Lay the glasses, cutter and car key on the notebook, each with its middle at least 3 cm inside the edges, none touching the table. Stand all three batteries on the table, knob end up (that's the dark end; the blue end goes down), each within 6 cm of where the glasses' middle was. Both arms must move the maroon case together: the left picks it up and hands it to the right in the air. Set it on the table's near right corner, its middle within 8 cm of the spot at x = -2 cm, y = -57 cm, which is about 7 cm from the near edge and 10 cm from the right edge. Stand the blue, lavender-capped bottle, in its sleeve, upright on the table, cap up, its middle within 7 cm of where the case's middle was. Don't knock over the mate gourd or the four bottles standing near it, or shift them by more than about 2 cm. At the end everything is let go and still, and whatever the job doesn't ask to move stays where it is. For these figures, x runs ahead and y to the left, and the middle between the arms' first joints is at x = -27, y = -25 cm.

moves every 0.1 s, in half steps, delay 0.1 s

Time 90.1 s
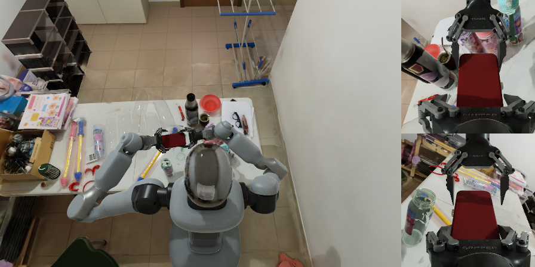C561 R464790401413548506483458589082e598780345 L454788401550574545517543411101e372748291

R501496504 L501504496
R501498504 L501504496
R499498504 L501504496
R499498504 L501504496
R501498504 L501504496
R501498504 L501504496
R501498504
R501498504
R501498504
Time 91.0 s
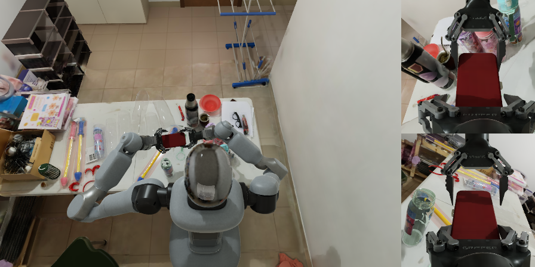C561 R464789401413548506483458589082e598780345 L454789401550574545517542411101e372748291

R501498504
R524498504 L483488491
R546498503499500504490 L466478482
R558496489494502513490 L453474488502494498500
R561496473491504519490 L447480491500488498500
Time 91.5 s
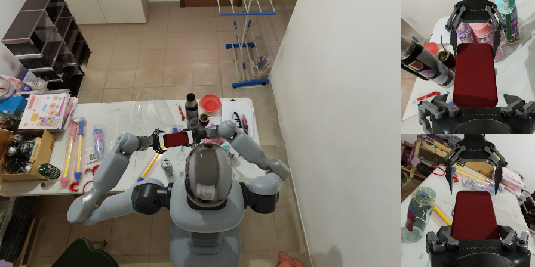C561 R470788401411545506485458589082e602779341 L450787398550574544518541411101e373750286

R562496467491506521490 L444490495499480496500
R561494463491506521490 L441498503499476494500
R559496459489506518490 L441506505499476492500
R558494457489506516490e537500409 L438508508499474494500
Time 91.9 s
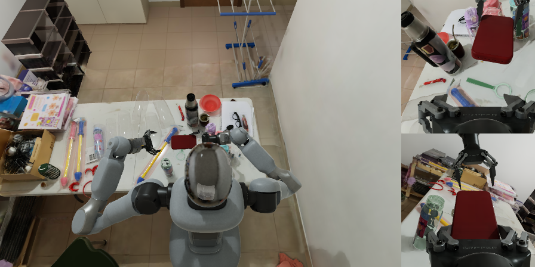C561 R482786395405532506494462592082e612780325 L438785397547573550531539414101e378755278

R556494456491508517490e533494408 L438512508497474493500e513504470
R556492454491508517490 L442512511497476493500e510502473
R556494454490506515490 L439516513497474493500
R554494454490506515490 L439518514499474494500
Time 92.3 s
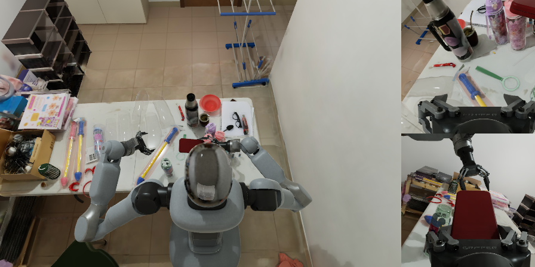C561 R493784386402520509503468595082e620777308 L427788399541572556548535420101e382757271

R554494454490508513490 L439518514499476494500
R554496452490508511490 L439518514499476494500
R554496452492506511490 L439520516499476494500
R554498452490506511490e526450427 L441520517497476493500
